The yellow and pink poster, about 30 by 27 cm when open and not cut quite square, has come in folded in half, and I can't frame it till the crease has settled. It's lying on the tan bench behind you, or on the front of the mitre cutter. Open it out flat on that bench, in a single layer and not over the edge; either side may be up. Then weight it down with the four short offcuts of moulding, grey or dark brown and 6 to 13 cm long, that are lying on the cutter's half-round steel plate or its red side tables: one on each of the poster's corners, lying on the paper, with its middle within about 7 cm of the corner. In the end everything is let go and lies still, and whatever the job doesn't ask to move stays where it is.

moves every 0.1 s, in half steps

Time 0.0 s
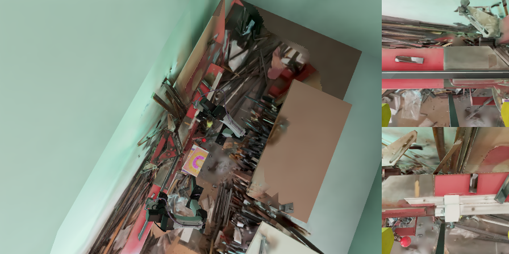C585 R514796309456587521542499591094 L438797145459590517541502591094

R489508481502490504500
R478514462504480505500
R469520437506470508500
R465516424508464514500
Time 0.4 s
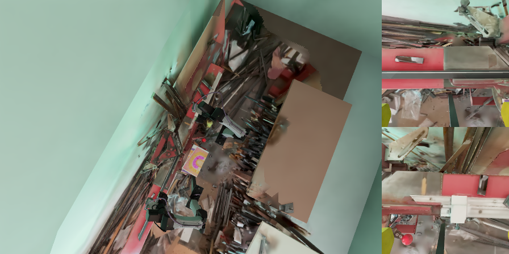C585 R511800302454587517532499595094 L438797145459590517541502591094

R470510435508468514500
R470510435508466516500
R469512433506464517500
R473514436505466515500
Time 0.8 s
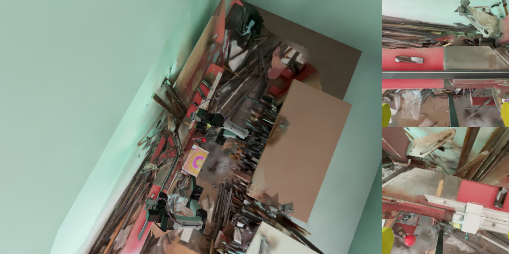C585 R507804291447584510515497599094 L438797145459590517541502591094

R476512428504464518500
R476510423505462520500
R478510429504464518500
R482508427502464519500
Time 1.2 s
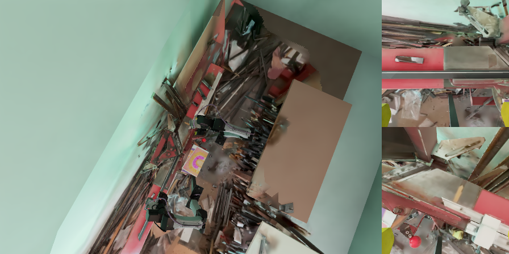C585 R505808279441581502496495600094 L438797145459590517541502591094

R485510423502462519500
R489510428501466517500
R494510424499464518500
R496510420499462518500
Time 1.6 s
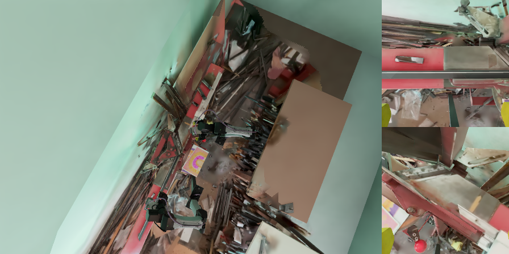C585 R505812268437577491479494598094 L438797145459590517541502591094

R498510428499466518500
R503510426498464519500
R506510422498462519500
R507508429497464517500
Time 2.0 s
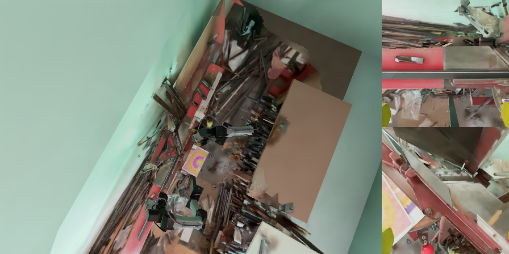C585 R507816256436574479461492592094 L438797145459590517541502591094

R510510425495464518500
R511516424496462520500
R513516428495464518500
R511520429494466520500
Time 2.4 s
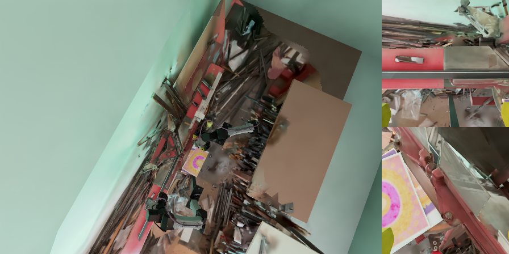C585 R510821245437570467446491583094 L438797145459590517541502591094

R509522428492466521500
R509526428492466521500
R505530429490468522500
R499532430488468523500
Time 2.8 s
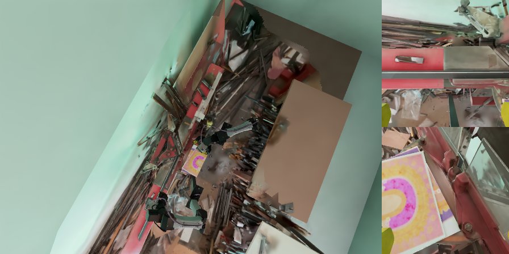C585 R513830235439566455433489574094 L438797145459590517541502591094

R499536426488468526500
R495516441488476523500
R489516441487478524500
R482522442487480524500
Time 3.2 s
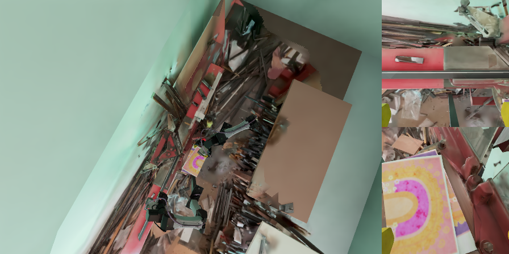C585 R514837227441560446426486566094 L438797145459590517541502591094

R483542435487478524500
R487532447489482518500
R478520448486484522500
R473508451483488525500
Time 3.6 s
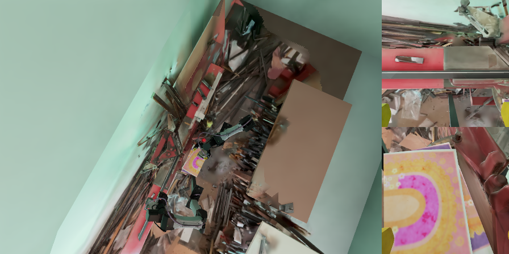C585 R513849221444558441422485560094 L438797145459590517541502591094

R475508450483486525500
R479508455484488523500
R479494459484490523500
R482480466486492522500
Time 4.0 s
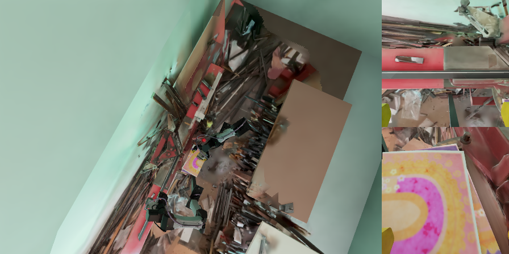C585 R511856217444555438420483558094 L438797145459590517541502591094

R485480472487492519500
R487484475488494517500
R492496477492494512500
R495500480493494510500
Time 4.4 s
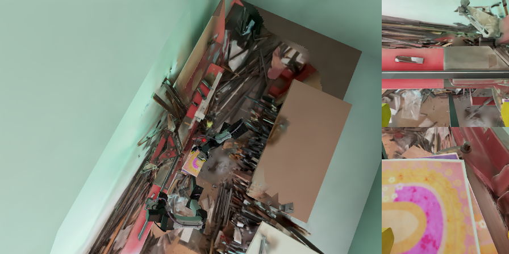C585 R510856214443550435420482557094 L438797145459590517541502591094

R493498481492494510500
R492498484493494510500
R494498483493494510500
R497490484493494510500
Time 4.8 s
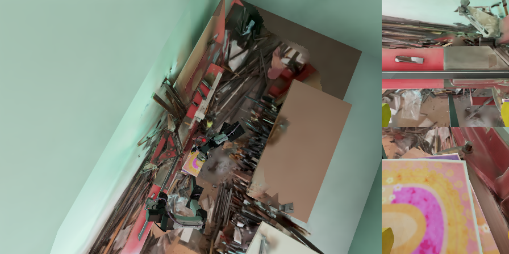C585 R509858213442548434420481557094 L438797145459590517541502591094

R500488487494494507500
R501488488496494506500
R502490490495494504500
R502492490495496504500
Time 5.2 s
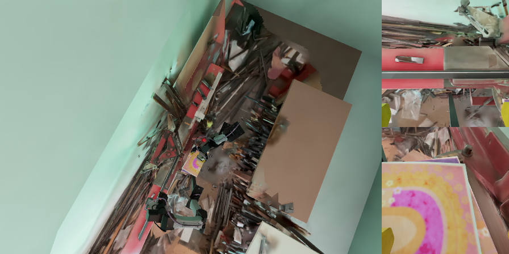C585 R508858212442547434420480556094 L438797145459590517541502591094

R503492492497496503500
R504496494
R505498496
hold
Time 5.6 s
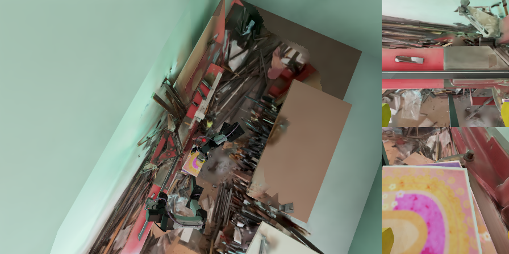C585 R509857211442545432419480555094 L438797145459590517541502591094

hold
hold
hold
R495502503498500501460
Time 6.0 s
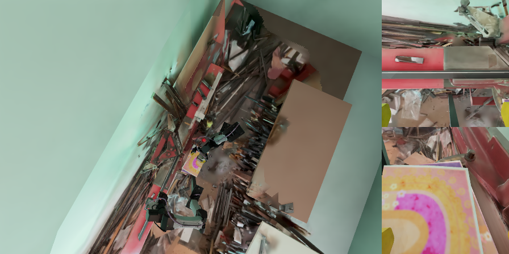C585 R509857211442545432419480555085 L438797145459590517541502591094

R489506505500500500460
R487508506500500500460
R484510508500500500470
R482508508500502500479
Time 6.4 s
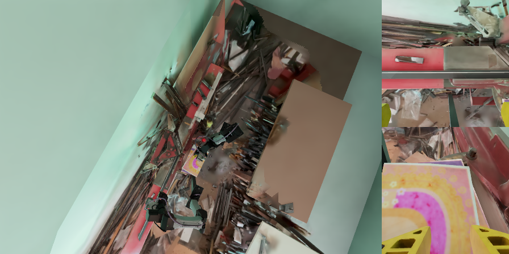C585 R508859212443546432418480554029 L438797145459590517541502591094

R481506507498502501494
R479504507
R477504506
R477502506
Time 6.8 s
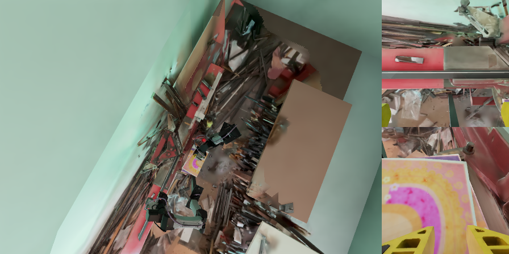C585 R507861213443546432418481555026 L438797145459590517541502591094

R476500505
R473498504
R473498504
R472498502
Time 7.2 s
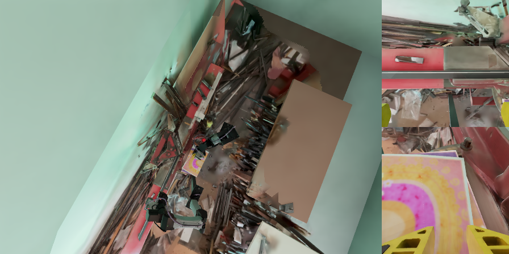C585 R505862214444547432418481554026 L438797145459590517541502591094

R472498502
R472498502
R473500504
R471500504
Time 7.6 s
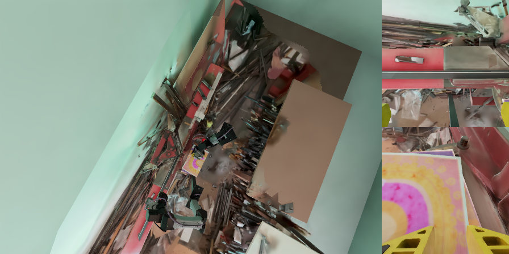C585 R503863215444546432418481554026 L438797145459590517541502591094

R473500504
R471500504
R473502504
R474502505
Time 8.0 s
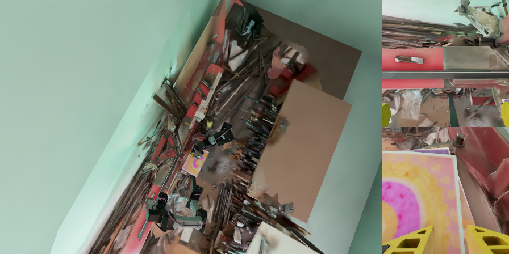C585 R501864215443546432418481555026 L438797145459590517541502591094

R479506503
R481508502
R485508500
R485510500
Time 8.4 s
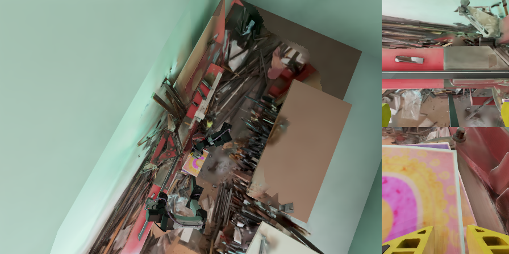C585 R501867216444546431418481554026 L438797145459590517541502591094

R483508501
R486508502
R486510502
R486510502
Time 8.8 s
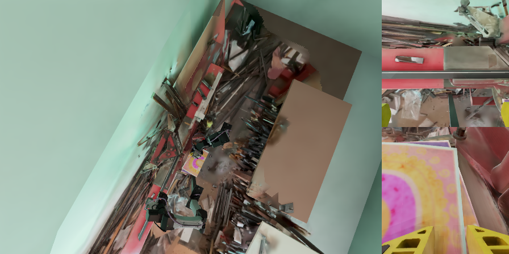C585 R500868215444546431418481554026 L438797145459590517541502591094

R487512501
R488512503
R500500500500500500500
R500500500
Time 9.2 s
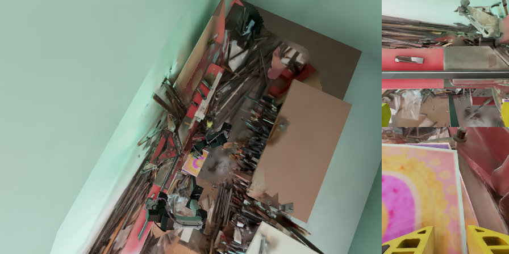C585 R500868215443543430418480554026 L438797145459590517541502591094

hold
R498504505
R498506505503504497500
R498506505504508494500
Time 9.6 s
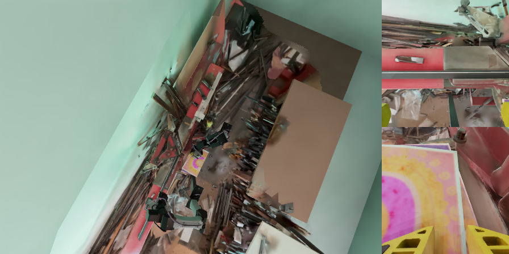C585 R500868215443544430418480554026 L438797145459590517541502591094

R498504505505508496475
R497502503503506497475
R499504503503504497491
R499506503
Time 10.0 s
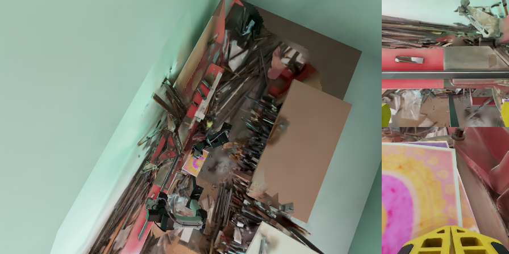C585 R500868215442545432419479555000 L438797145459590517541502591094

R499504503
hold
hold
hold
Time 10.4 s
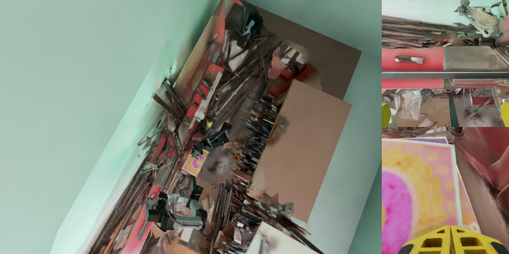C585 R500869216442547433419480555000 L438797145459590517541502591094

R497496499
R497496499
R497498499
hold
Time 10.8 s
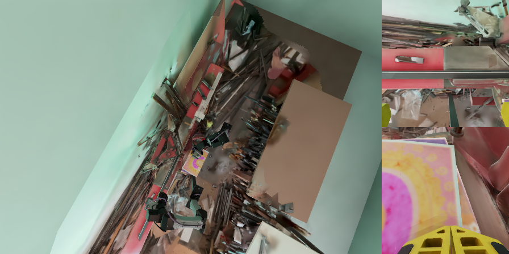C585 R500869216442546433419480556000 L438797145459590517541502591094

hold
hold
R496498502498500501525
R494498507498500501525
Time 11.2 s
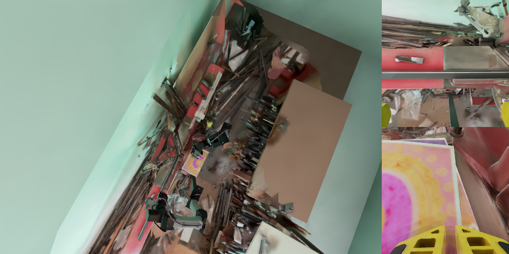C585 R500869216442546433419480556016 L438797145459590517541502591094

R494500511498500501517
R493500514
R495504513
R499508507
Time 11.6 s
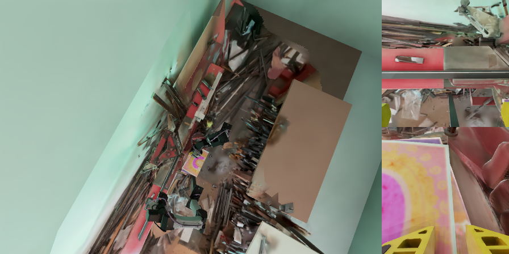C585 R499869217441546433420481557025 L438797145459590517541502591094

R501510502
R503512501
R503514501
R502516504
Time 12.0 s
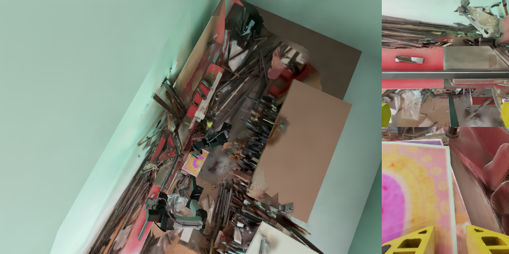C585 R499869217441544432420480556025 L438797145459590517541502591094

R504520505
R505524506
R505526506505500496500
R506530508506500495500
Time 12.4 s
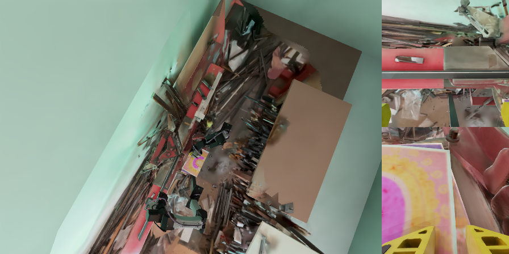C585 R498869216441542431420479556025 L438797145459590517541502591094

R500500500500500500500
hold
hold
R499502503
R499502503
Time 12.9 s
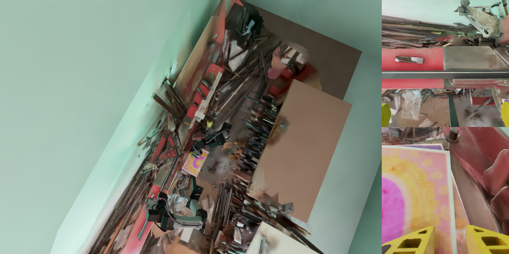C585 R498868216441542431420479556025 L438797145459590517541502591094

R502502504502502490500
R503500505503502479500
R504500505504502470500
R507504506505500463500
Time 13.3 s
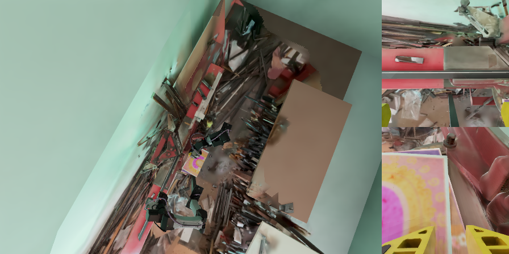C585 R497865216443545431419483556025 L438797145459590517541502591094

R515518509508500455500
R524528509508500450500
R526532508506500460500
R525534506505498472500
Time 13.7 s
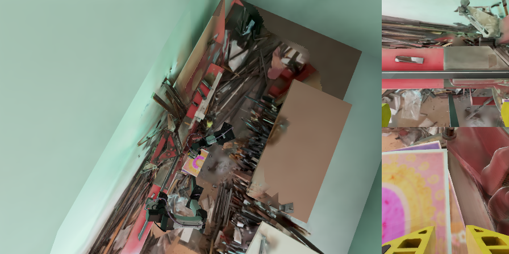C585 R497866216450555433418494557025 L438797145459590517541502591094

R520532506502498481500
R512524503499498489500
R507520501499498494500
R507520501499498494500
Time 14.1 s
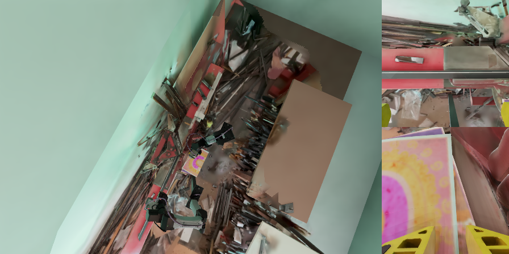C585 R498869217453559434418498557025 L438797145459590517541502591094

R504518500
R504516498
R504516498
R502514499
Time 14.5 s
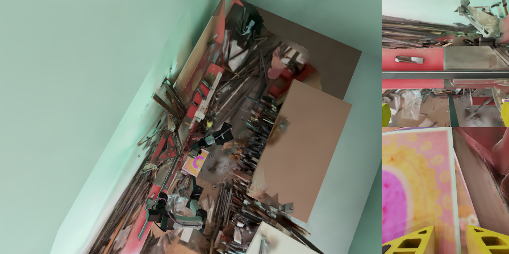C585 R499870217454560435418499557025 L438797145459590517541502591094

R502514499
R504516498
R504520500
R507522501
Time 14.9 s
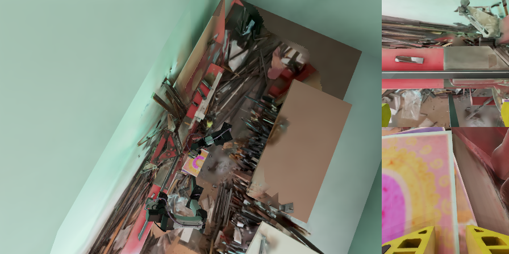C585 R498870216453558433417498556025 L438797145459590517541502591094

R508526503
R511528506
R512530508501500493500
R513534509503500492500
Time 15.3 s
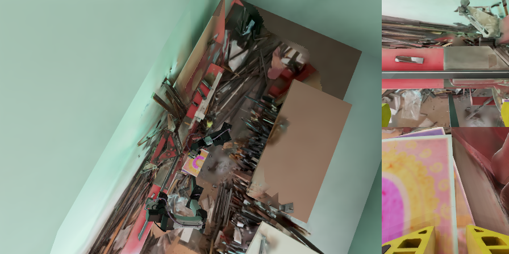C585 R497870215452556432417497556025 L438797145459590517541502591094

R515534509503502492500
R500500500500500500500
R500500500
hold
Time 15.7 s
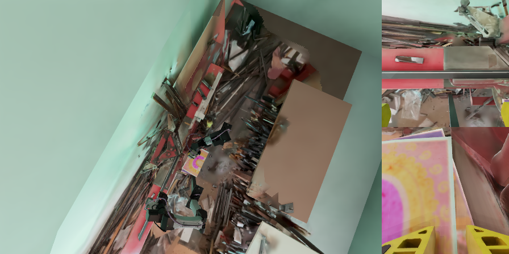C585 R497870215452555432417497556025 L438797145459590517541502591094

hold
hold
hold
hold
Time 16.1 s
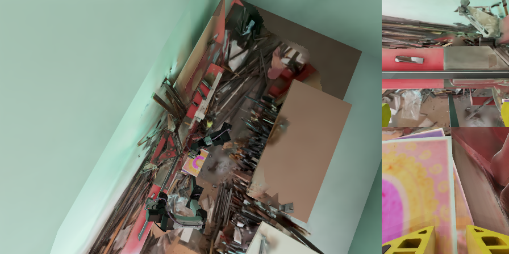C585 R497870215452556432417497556025 L438797145459590517541502591094

R503502503503500497475
R506504504505502491476
R506504504503500492491
R505504502502500495493
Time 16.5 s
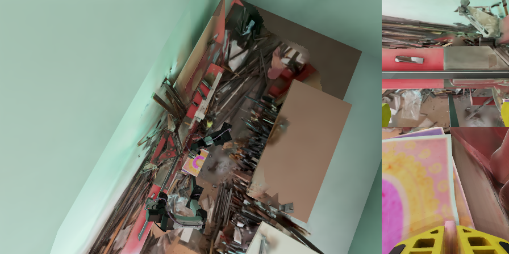C585 R497870216453558433417499556009 L438797145459590517541502591094

R504504500501500497493
R504504500501500497493
R503504501
R503504501
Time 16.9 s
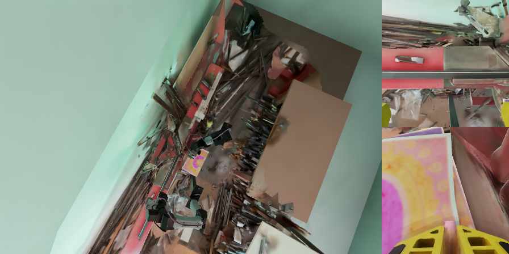C585 R497870216453558433417499556009 L438797145459590517541502591094

R503504501
R503504501
R503502501
R503502501
R503502501
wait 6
R506482499
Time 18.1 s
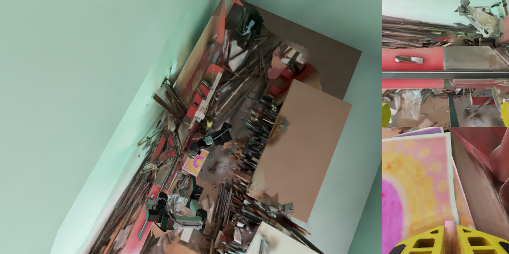C585 R497870216453558434418499557009 L438797145459590517541502591094

R512462497500498500493
R522428490500496500493
R527402483498494501493
R536392477499492498493
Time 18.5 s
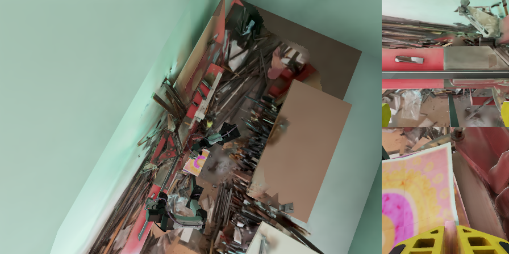C585 R500859215453558433417498556009 L438797145459590517541502591094

R537392476498492496493
R546402476501492493493
R554410478503492492493
R559412475503492492493
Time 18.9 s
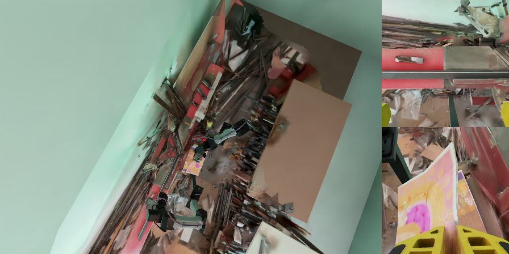C585 R508841210457557430414498551009 L438797145459590517541502591094

R561412474502492495493
R559406475502494495493
R555402477500496496493
R549396477499496498493
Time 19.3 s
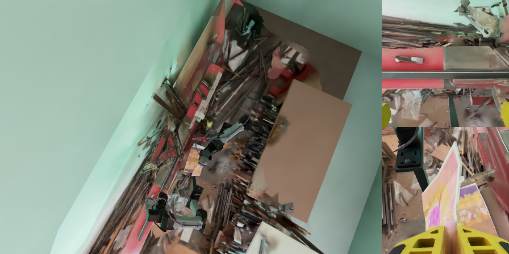C585 R518827206462559428411499546009 L438797145459590517541502591094

R545394479499496498493
R544390480
R543386478499496498493
R542386481
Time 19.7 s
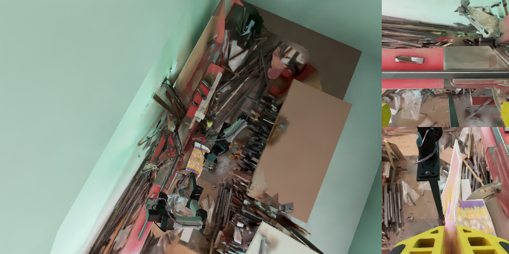C585 R526810202465559427409499542009 L438797145459590517541502591094

R538388482498498501493
R523428487
R507464492
R497490497
